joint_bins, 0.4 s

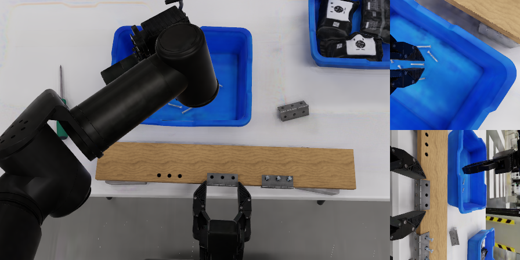R joints 14 -22 62 -113 -22 8 -65, 274 -3 63, 86 -1 -50, -1 -100 0, 64. L joints -55 8 -64 -65 155 -80 71, 499 102 45, 1 -1 -100, 85 52 0, 13. Camera 152 5 854, 29 6 -95, 4 -100 -5

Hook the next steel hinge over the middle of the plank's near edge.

128 128 128 126 126 130 128 197 128 128 128 128 128 128 128 33
